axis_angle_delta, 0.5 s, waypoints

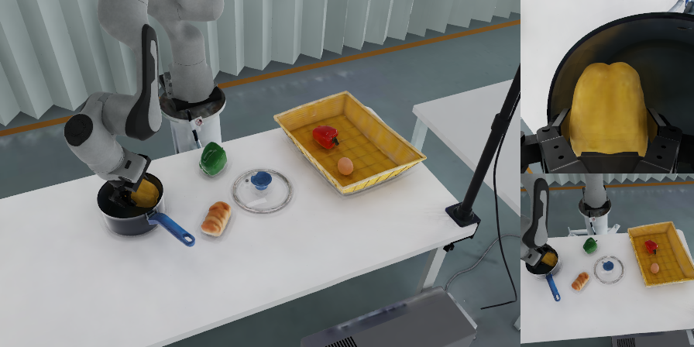R 446 -315 68, -23 30 -92, 63 -67 -38, 67. Camera 1455 -422 1050, -65 31 -69, 43 90 0

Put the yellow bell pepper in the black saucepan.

position: 0.1 0.0 -1.1; rotation: -0.73 -0.68 -0.08 0.2; gripper: 8.2
